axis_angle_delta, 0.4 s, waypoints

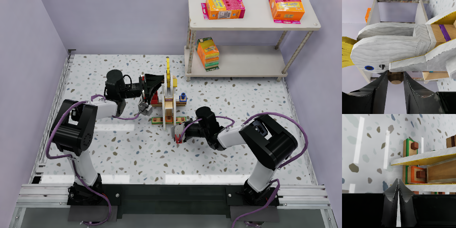R 280 -2 45, 24 88 -41, 81 5 59, 0. L 409 49 210, 14 -99 -1, -3 0 -100, 26. Camera -170 15 961, 49 0 -87, 0 -100 1

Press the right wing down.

right position: 0.0 0.0 0.0; rotation: -0.50 -0.18 -0.85 0.8
left position: 0.5 0.1 0.8; rotation: 0.00 0.19 0.98 0.6; gripper: 0.0
